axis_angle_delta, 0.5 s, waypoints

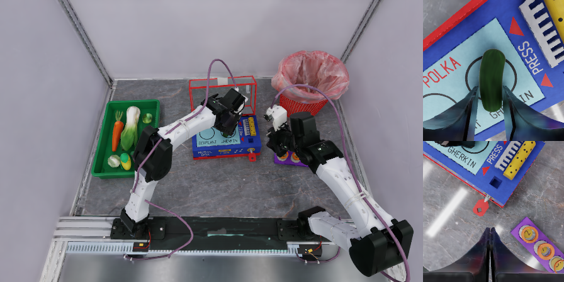R 262 -170 187, 59 49 -64, 63 -78 -1, 0. L 371 -28 99, 41 -24 -88, -51 -86 -1, 28. Camera -159 7 949, 49 3 -87, 1 -100 -3

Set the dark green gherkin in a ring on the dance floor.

right position: -0.1 0.1 0.1; rotation: -0.32 -0.92 -0.24 0.2
left position: 0.0 0.4 0.4; rotation: -0.17 0.55 0.82 0.9; gripper: 4.1
